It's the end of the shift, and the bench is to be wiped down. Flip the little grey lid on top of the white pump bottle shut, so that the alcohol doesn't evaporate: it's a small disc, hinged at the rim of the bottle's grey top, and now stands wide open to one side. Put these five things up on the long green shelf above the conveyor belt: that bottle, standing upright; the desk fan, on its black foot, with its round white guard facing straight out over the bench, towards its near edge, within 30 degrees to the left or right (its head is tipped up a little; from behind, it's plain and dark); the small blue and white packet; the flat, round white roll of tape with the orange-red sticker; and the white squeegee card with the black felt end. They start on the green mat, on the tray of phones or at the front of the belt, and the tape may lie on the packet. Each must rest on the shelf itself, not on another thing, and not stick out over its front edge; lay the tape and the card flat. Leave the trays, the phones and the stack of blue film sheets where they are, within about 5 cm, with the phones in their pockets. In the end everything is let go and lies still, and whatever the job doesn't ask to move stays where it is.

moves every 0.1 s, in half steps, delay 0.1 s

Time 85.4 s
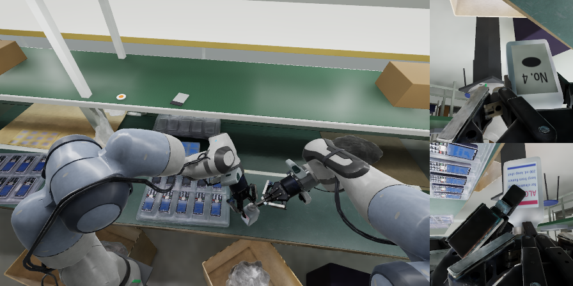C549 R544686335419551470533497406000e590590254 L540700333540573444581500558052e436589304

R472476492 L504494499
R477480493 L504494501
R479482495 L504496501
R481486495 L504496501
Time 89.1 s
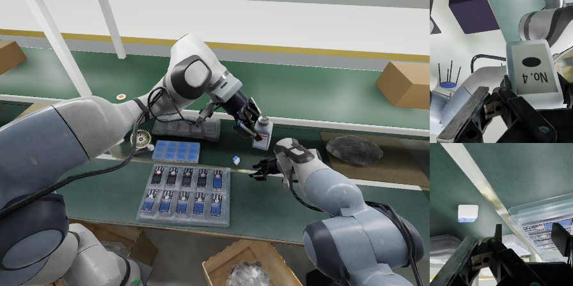C549 R548724405437572528455496411069e578619284 L538607365569569480530498595052e418582288

R463570655502530484507 L498478670498464512490
R478564621502520486508 L510526685498466512490
R490558595502512486500 L517554692498468512490
R505550560500504486500 L521564693500468512490
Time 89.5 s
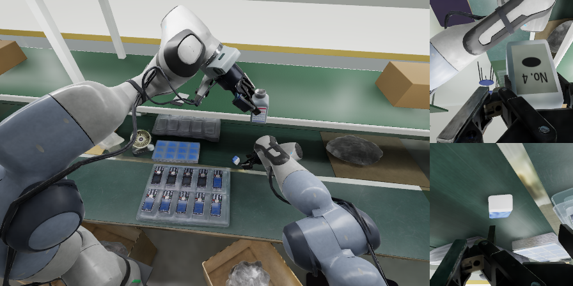C549 R540729422445574538441497420078e573632290 L538601384571570491513500599052e422584295

R516542538500498488500 L521562689500470512490
R520536523500496488500 L516556686500470510490
R522534515498494488500 L512552684502468510490
R522534511498494488500 L509558679502468510490
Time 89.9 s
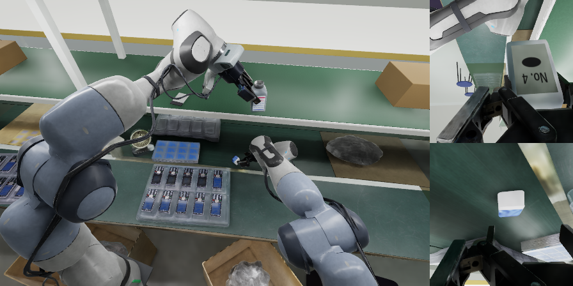C549 R540729426446574540439498421078e572638292 L541607406571570500499501600052e429588308

R522536511498494488500 L508564669502470510490
R515534508498494490500 L505576629502478510490
R507524507499494494500 L500586595502486510490
R501512504 L495582561502492510490
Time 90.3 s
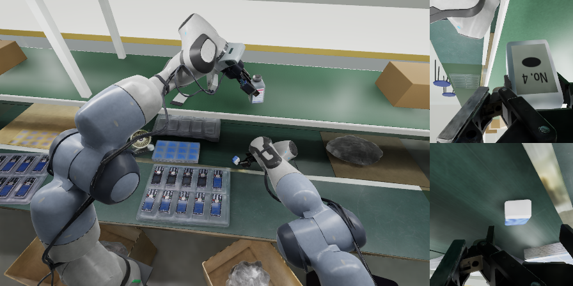C549 R543734427449577539440501420078e572640293 L543614423571570508488501599052e435594317

L490572542502494510490
R498490500 L487560532502496510490
R500488498 L486556526503498508490
R502492498 L485550522503498508490
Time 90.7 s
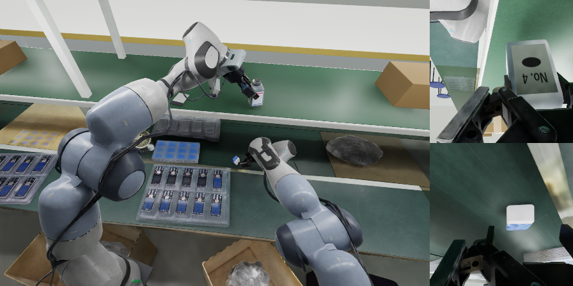C549 R542734428449577538442501419078e572643293 L543620425570571508486502599052e436595319

R501496496 L487544522503500508490
R501498494 L487540518503500508490
R499498494 L487536518503500508490
R499498494 L487534518503500508490
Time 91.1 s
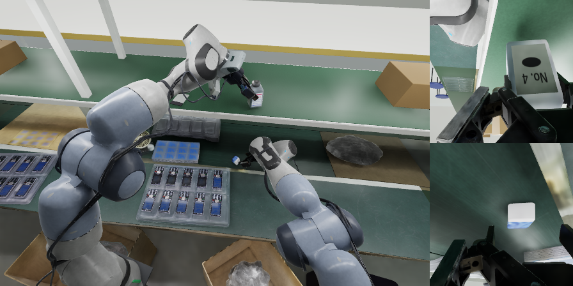C549 R542734428449577538442501419078e573643293 L543621426570571509485502599052e436595319

R499498494 L487534518503500508490
R499498494 L489532518503500508490
R499498494 L490524516503500506490
R499498494 L494514511
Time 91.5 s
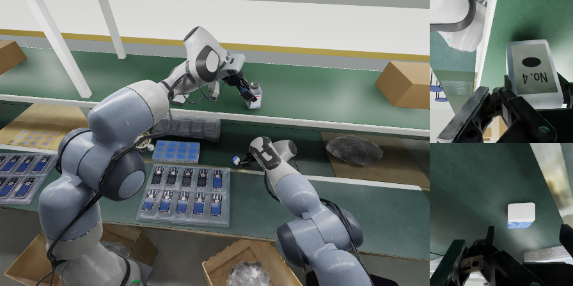C549 R542734428449577538442501419078e573643293 L542625427568573509485501599052e436596319

R499498494 L497504507
R499498494
R497496494 L502494500
R497498496 L502494500
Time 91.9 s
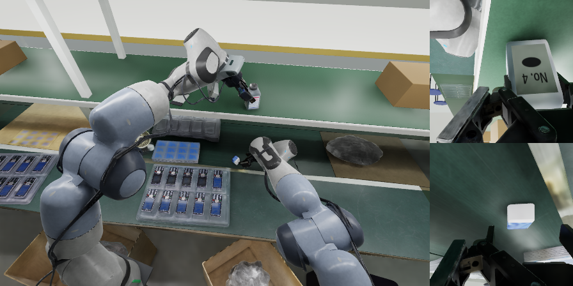C549 R543734427449577538441500419078e573642293 L541626428567573510485500599052e436596320

L502494500
L502494500
L500496500
L500496500
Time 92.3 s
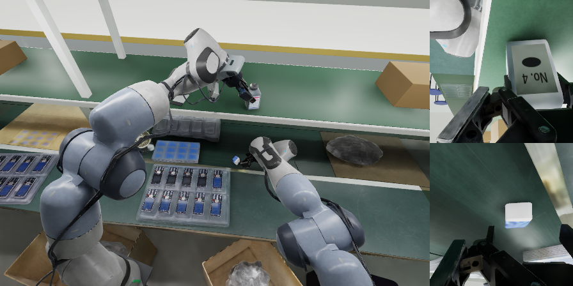C549 R542734427448577537441500419078e573642293 L541626428567573510486500599052e436596320

hold
hold
hold
hold
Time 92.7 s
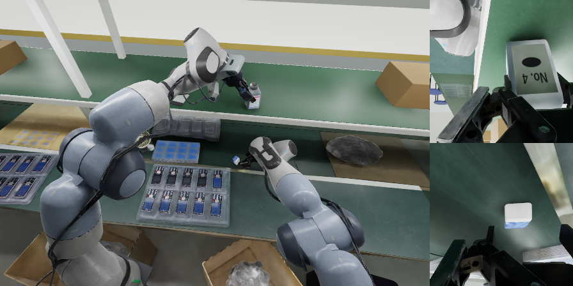C549 R542734427448577537441500419078e572642293 L542625428568573510486500599052e436596320

hold
R488516514 L500500500500500500536
R476534526 L500500500500500500536
R463548536 L500500500500500500536
R457562547 L500502500500500500529
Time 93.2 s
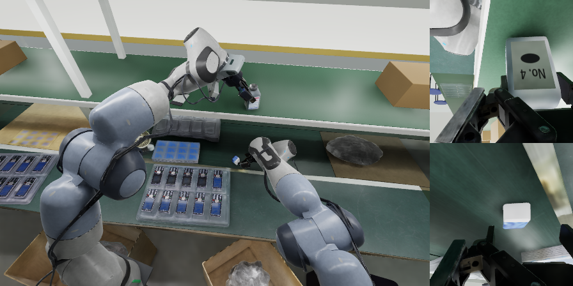C549 R540735427448577537443500418078e572644294 L542625428568573510486500599071e436596320

R463564548 L500504498498500500517
R469560547 L500506498498500500505
R476550544 L500506498
R482540541 L500506498
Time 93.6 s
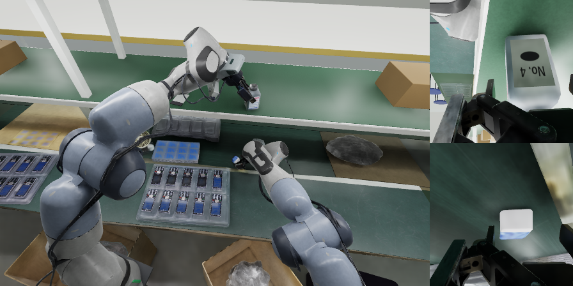C549 R535743430449578536443500418078e572654295 L542624428568573510486500599088e436596320

R489526534 L500506498
R492518526 L500506498
R495512519 L500506498
R498508514 L500506498
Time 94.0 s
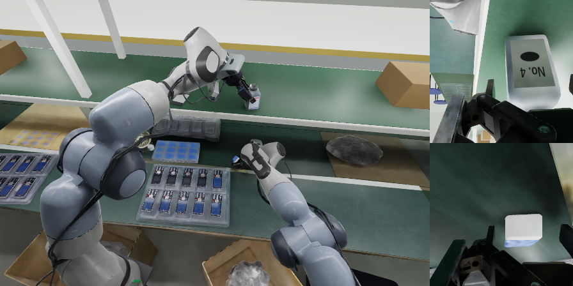C549 R534745433449578537442501418078e573661296 L542625428568573510486500599088e437596320

R498508512
R500508512
R498506510
R494500511
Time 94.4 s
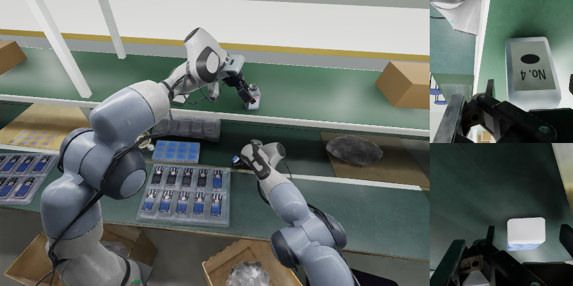C549 R535747433449578537441500419078e574663296 L542625428568573510486500599088e437596320

R490488512
R491488507
R494488503
R498490500
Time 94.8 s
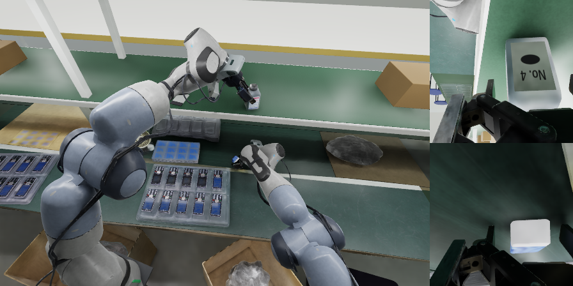C549 R533747435449577538441501419078e575666296 L542625428568573510486500599088e437596320

R500494498
R502496498
hold
hold
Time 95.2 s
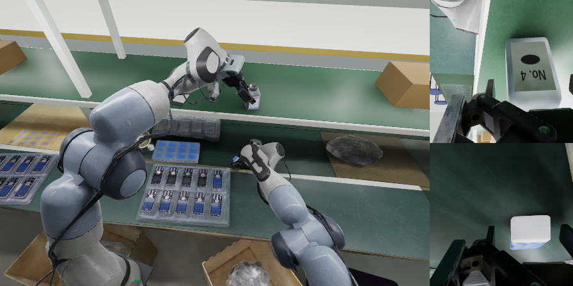C549 R533746435449577538442501419078e575667296 L542625428568573510486500599088e437596320

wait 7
R500498498498500500460
R500498498498500500460
R502498498500502500460
R502500500500502500460
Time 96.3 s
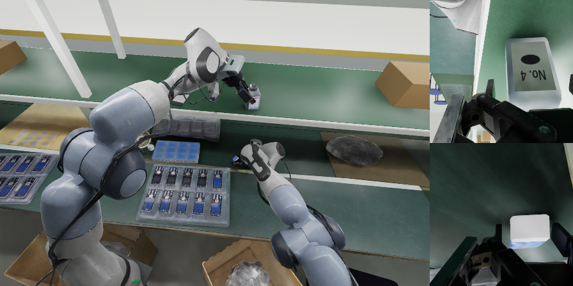C549 R533746435448577537442500419046e575666297 L542625428568573510486500599088e437596320

R500500498500500500460
R498502498500500500462
R498502500500500500462
R496502501500500500462
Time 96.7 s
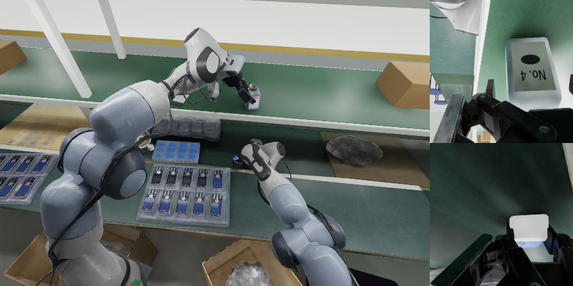C549 R534746434448577537441500419038e575666297 L542625428568573510486500599088e437596320

hold
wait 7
R498472498 L484478498
R498444498 L467458497
R512426470502498500490 L444430492
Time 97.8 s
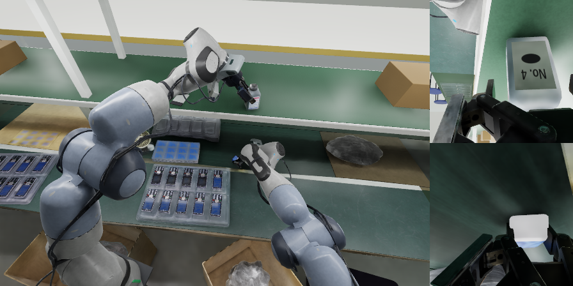C549 R533745434448577537441500419038e574663296 L540624428568573510485500599088e435595319

R517430455 L452440493
R531422412500494498490 L444428492
R543424368501490496490 L434434478501502508500
R553424330501486496490 L419436462500504516500
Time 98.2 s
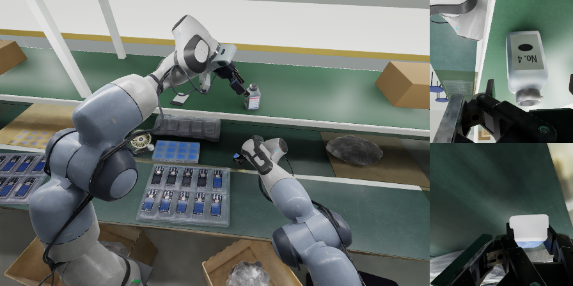C549 R534736431448577537443501418038e572650294 L533615426568573509486500599088e432593316

R559422303502486498490 L412478426503506536500
R562420286502488500490 L408522399506508556500
R566402294504494501490 L412562376506510568500
R568386308507498505490 L418584361505512572500
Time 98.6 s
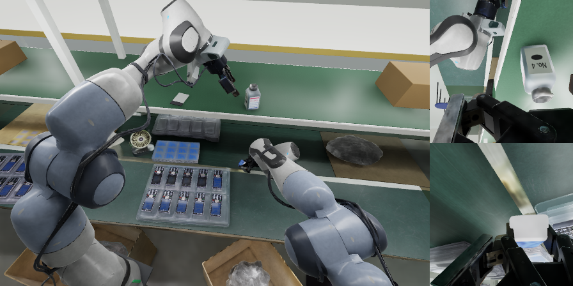C549 R542725406448579532450502413038e574619282 L520612412552585506492498600088e427588308

R568356348509504509490 L419592357505514572500
R569332382512510514490 L416594359505514572500
R567314423513516518490 L411598368503514574500
R570306453513520520490 L406602377504514576500
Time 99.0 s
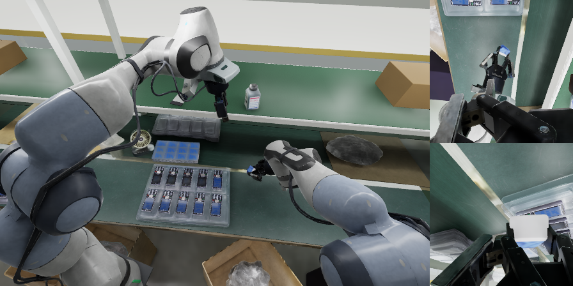C549 R549704388445576535448502414038e581599265 L509625389519598502502497600088e424584297

R568306471511524521490 L402612400502514579500
R567310478509526521490 L402622418502516581500
R564312480507524521490 L401634448500516581500
R564312480506524523490 L403642472500516579500
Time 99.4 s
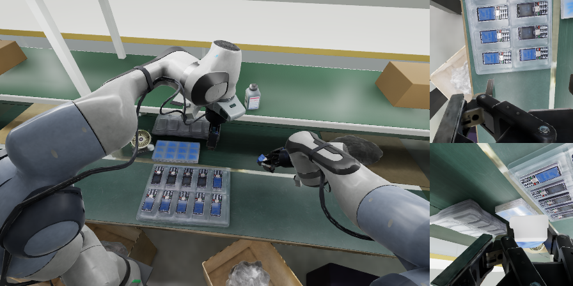C549 R556676387443568545439501421038e589588249 L496643372480598499512503599088e423583292

R564312480506524523490 L409648498500516577500
R566312482506524525490 L416652519499514575500
R564312482504524526490 L422656530499514575500
R564312482504524526490 L427656536497516575500
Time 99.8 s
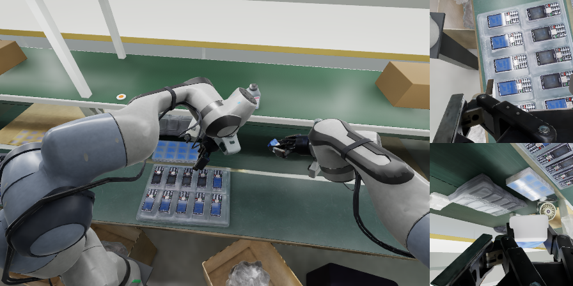C549 R563648386441560554430496429038e595584237 L480666368446584498516513598088e429585296

R565310490504524526490 L428656535498516577500
R564310496504524526490 L431654537498516577500
R570344536496526515490 L433652541498518577500
R578380575490526502490 L434650544498518579500
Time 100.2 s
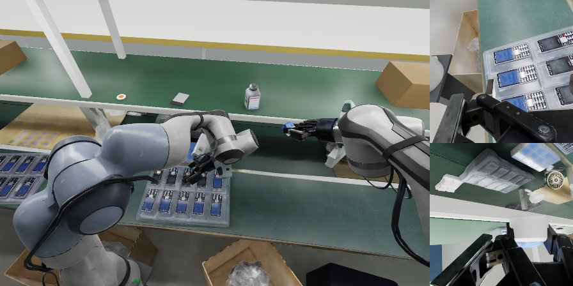C549 R570622384442553562423488438038e598582229 L467690369419559499517525596088e441593307

R576442614484522486490 L429644563498520581500e628634610
R571494647480518477490 L425638580499520585500e628662610
R564532670479516469490 L426622610501516562500
R562550683479516467490 L429612634504510538500
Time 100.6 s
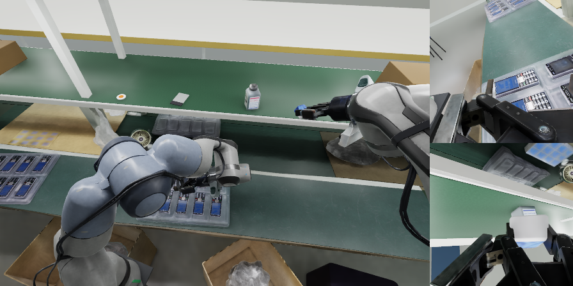C549 R579615396453564561416490446038e596585239 L453711373403524506514535593088e454607320

R559556675481516467490 L432580664507506517500
R555552664483514468490 L433552684509504505500
R545552621490510477490 L439522699506504501500
R533552584496506486490 L446504704
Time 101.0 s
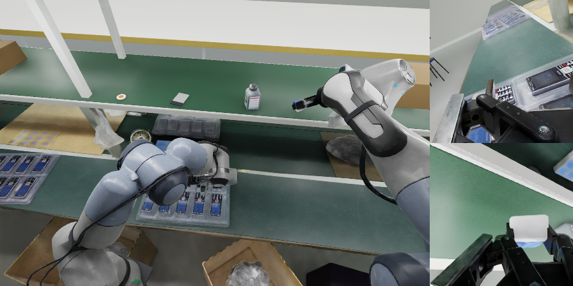C549 R585626417468576556412497453038e592593260 L439722393402517506511534593088e458619331

R526544549501504492490 L453496706502506502500
R522532525 L455496707502508502500
R521514515 L457500707503508504500
R518510511 L455502707503508506500
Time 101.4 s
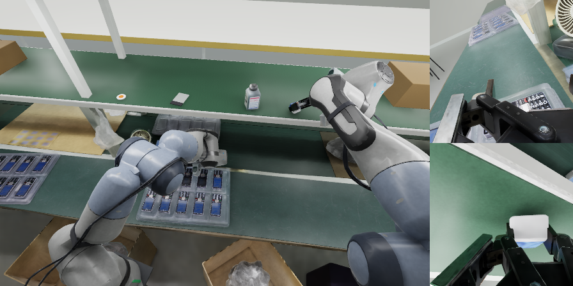C549 R585633421470578555411499454038e591598267 L429719418402520505511534593088e453625339

R518506511 L453502708501508508500
R516504510 L453502708502508510500
R514500510 L460502690502508510500
R514496510 L470502673503510510500
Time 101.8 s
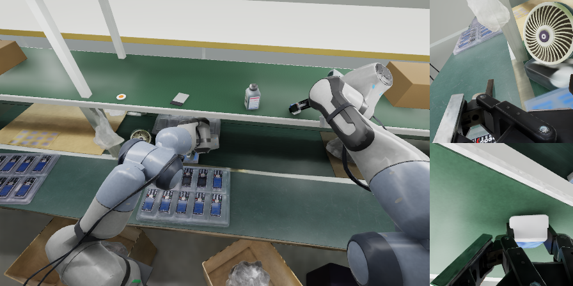C549 R586635421470578555411499454038e591598267 L419718442402521504511534593088e449637347

R514496510 L483502638503510510500
R514496510 L495500612503510510500
R511498508 L506498580503510510500
R509498505 L513494559504510512500
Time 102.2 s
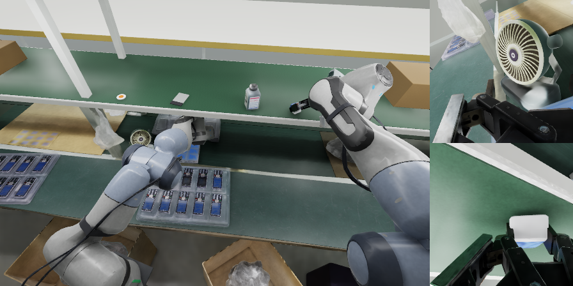C549 R587634422471577556411500455038e591598267 L414720455402522504511534593088e447648352

R507500503 L517492542504510512500
R504500501 L515488534502510512500
L513486532502508512500
L513486530502508512500
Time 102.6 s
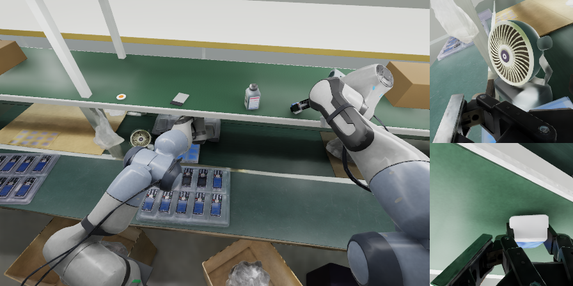C549 R588634422472577557411501454038e591598267 L415720457402521505512534593088e446652353

L512490526503508510500
L514492522503506508500
L513490516505504505500
L510488513
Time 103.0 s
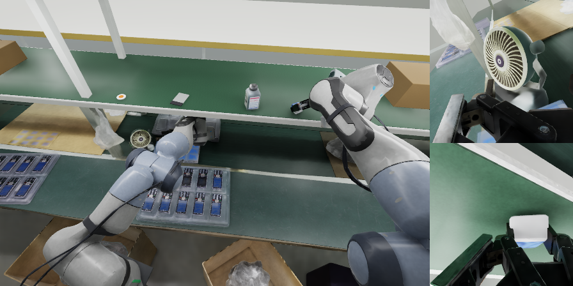C549 R588634422472577557411501454038e591598267 L415720459402517508513535593088e447655353

L505488507
L499492504
L496496499
L493502497
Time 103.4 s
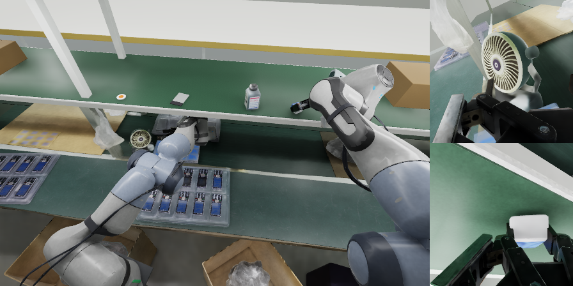C549 R588634422472577557411501454038e591598267 L417718461402515509514533593088e448657353

L495504495
L495504495
L497504494
L497504496
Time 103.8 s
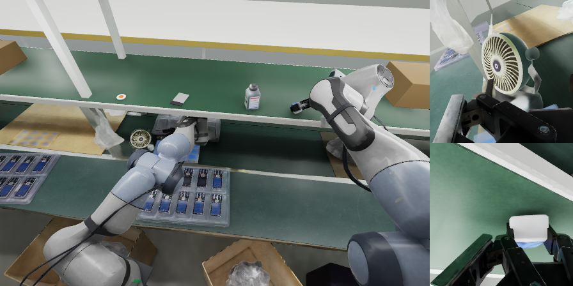C549 R588634422471577557411501454038e591598267 L416718461402515509514533593088e447657353

L499504496
L499504496
L501504496
L501502496
hold
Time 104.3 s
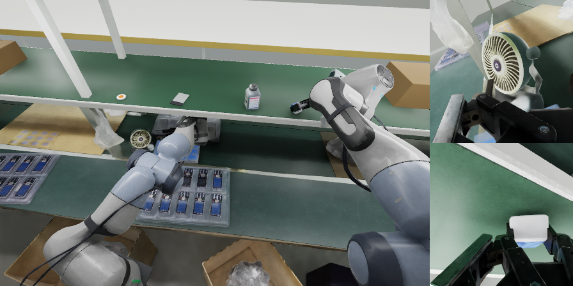C549 R588634422471577557411501454038e591598267 L416719461402515509513533593088e447657353

hold
hold
hold
hold
hold
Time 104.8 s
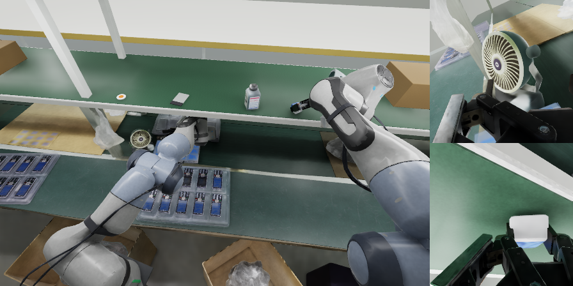C549 R588634422471577557411501454038e591598267 L416719461402516509513534593088e447657353

hold
hold
L498504500
L500504502
